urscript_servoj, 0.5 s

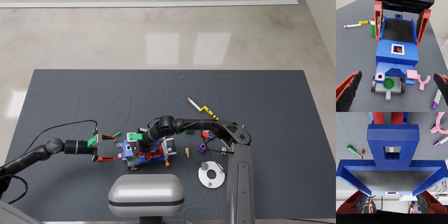R joints 35 164 -76 1 -52 -9, 391 89 204, -9 63 -77, -99 -11 3, 80. L joints -24 115 -64 -49 35 66, 382 195 217, 8 -91 -42, -98 -15 14, 96. Camera 65 -30 1208, 45 -3 -89, -3 -100 2
servoj([0.6099, 2.8687, -1.3270, 0.0158, -0.9052, -0.1606]) # right
rq_move(46) # right
servoj([-0.4203, 2.0087, -1.1195, -0.8574, 0.6042, 1.1483]) # left
rq_move(5) # left

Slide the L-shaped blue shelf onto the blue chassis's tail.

servoj([0.6097, 2.8688, -1.3277, 0.0175, -0.9040, -0.1610]) # right
rq_move(154) # right
servoj([-0.4128, 2.0285, -1.1147, -0.8368, 0.5847, 1.1702]) # left
rq_move(3) # left
